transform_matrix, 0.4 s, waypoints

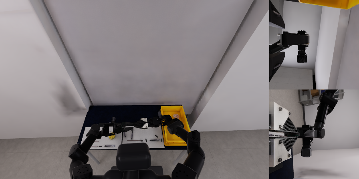R 472 -4 364, -11 99 -11, 99 10 -11, 11. L 470 22 363, 18 -98 11, 10 13 99, 53. Camera -55 -47 1398, 69 4 -73, 2 -100 -4
right matrix: 0.101 0.989 -0.109 0.472 0.121 0.097 0.988 -0.004 0.987 -0.113 -0.110 0.364; gripper: 0.011
left matrix: 0.978 0.099 0.182 0.470 0.169 0.127 -0.977 0.022 -0.120 0.987 0.108 0.363; gripper: 0.053

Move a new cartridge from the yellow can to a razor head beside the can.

right matrix: 0.101 0.989 -0.110 0.472 0.122 0.097 0.988 -0.004 0.987 -0.113 -0.110 0.364; gripper: 0.000
left matrix: 0.979 0.095 0.181 0.471 0.169 0.124 -0.978 0.112 -0.115 0.988 0.105 0.363; gripper: 0.054
